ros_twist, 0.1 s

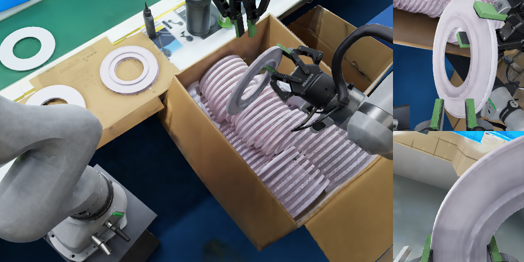R 516 140 275, 8 100 0, -91 8 -40, 49. L 467 201 369, -19 -45 -87, 19 -89 41, 24. Camera 35 -7 863, 33 26 -91, 62 -78 0

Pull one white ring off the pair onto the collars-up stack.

right_twist: {linear: {x: -0.032, y: 0.001, z: 0.039}, angular: {x: -0.07, y: -0.68, z: 0.00}}
right_gripper: {position: 0.010}
left_twist: {linear: {x: 0.012, y: 0.001, z: -0.048}, angular: {x: -0.58, y: 0.33, z: 0.26}}
left_gripper: {position: 0.025}
